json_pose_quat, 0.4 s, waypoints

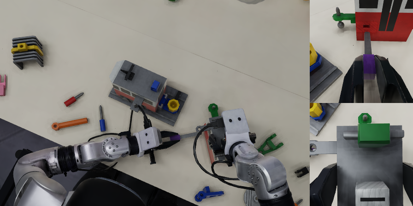R 300 -149 112, 42 28 -86, 57 -82 1, 68. L 251 -36 40, 56 -79 -26, -82 -58 0, 14. Camera 105 -42 946, 23 10 -97, 40 -92 0
{"right": {"position": [0.300, -0.149, 0.112], "rotation": [0.074, -0.921, -0.288, -0.252], "gripper": 0.068}, "left": {"position": [0.251, -0.036, 0.040], "rotation": [0.280, 0.706, -0.364, 0.539], "gripper": 0.014}}

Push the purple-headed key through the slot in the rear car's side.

{"right": {"position": [0.297, -0.148, 0.110], "rotation": [0.076, -0.921, -0.292, -0.245], "gripper": 0.027}, "left": {"position": [0.252, -0.039, 0.044], "rotation": [0.283, 0.702, -0.365, 0.542], "gripper": 0.000}}
